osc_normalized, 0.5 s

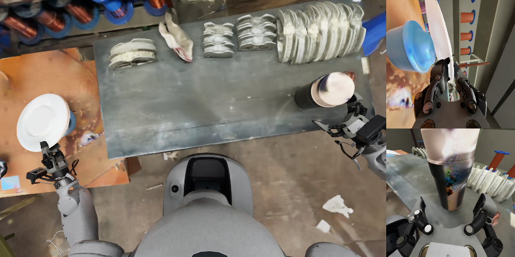R 383 -366 202, 71 70 -8, 70 -70 9, 120. L 252 619 136, 91 39 16, -14 -6 99, 5. Camera 303 1 836, 1 8 -100, 0 -100 -8

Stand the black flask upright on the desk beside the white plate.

[0.039, 0.042, -0.005, 0.007, -0.010, -0.001, -1.00, 0.000, 0.010, -0.037, 0.004, -0.016, 0.004, 1.00]
